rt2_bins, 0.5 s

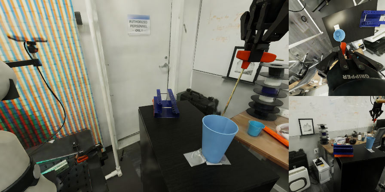R 551 -170 322, 0 0 -100, 55 83 0, 16. Camera 210 -308 365, 42 80 -42, 88 -47 -3

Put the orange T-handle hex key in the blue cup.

0 135 124 70 140 143 128 255
